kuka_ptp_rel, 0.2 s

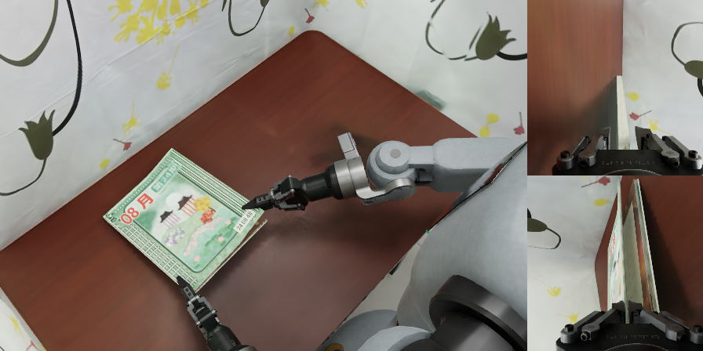R joints -70 57 -11 106 110 -12 10, 411 52 81, 56 76 -33, -19 -27 -95, 5. L joints 110 -68 -26 -105 -110 -4 19, 385 242 54, 97 -13 -18, 19 1 98, 29. Camera 58 346 953, 37 -36 -85, -70 -72 0

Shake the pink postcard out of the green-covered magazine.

R: GRIP(0.0)
L: PTP_REL {A1 -0.79, A2 0.04, A3 0.06, A4 0.34, A5 -0.10, A6 0.18, A7 -0.47}
L: GRIP(28.0)
